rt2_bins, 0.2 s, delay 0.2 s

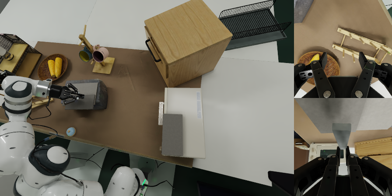R 439 -21 197, 14 -75 -64, 99 16 2, 14. L 417 403 271, 1 -2 -100, -76 65 -2, 70. Camera 255 -583 921, 30 20 -93, 20 -97 -15

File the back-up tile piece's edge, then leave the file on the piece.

0 128 128 120 128 128 128 255 127 143 132 127 128 136 51
